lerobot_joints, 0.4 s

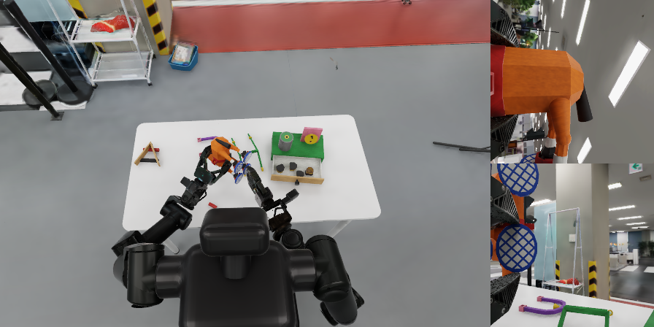R joints 17 -21 24 -119 -99 -4 0, 450 -42 203, 89 45 0, 0 0 -100, 63. L joints -21 32 -54 -79 36 -48 -2, 523 50 267, 71 -58 40, -63 -77 0, 72. Camera -96 -15 1280, 47 -2 -88, -3 -100 0
{"right_j1.pos": 17.4, "right_j2.pos": -21.1, "right_j3.pos": 23.6, "right_j4.pos": -119.3, "right_j5.pos": -99.2, "right_j6.pos": -3.6, "right_j7.pos": 0.1, "right_grip.pos": 66, "left_j1.pos": -21.2, "left_j2.pos": 32.4, "left_j3.pos": -54.4, "left_j4.pos": -78.8, "left_j5.pos": 35.6, "left_j6.pos": -48.1, "left_j7.pos": -1.9, "left_grip.pos": 76}

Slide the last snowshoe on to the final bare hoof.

{"right_j1.pos": 17.5, "right_j2.pos": -21.3, "right_j3.pos": 23.5, "right_j4.pos": -119.8, "right_j5.pos": -99.2, "right_j6.pos": -3.6, "right_j7.pos": -0.3, "right_grip.pos": 92, "left_j1.pos": -21.2, "left_j2.pos": 32.4, "left_j3.pos": -54.4, "left_j4.pos": -78.7, "left_j5.pos": 35.7, "left_j6.pos": -48.0, "left_j7.pos": -2.0, "left_grip.pos": 32}
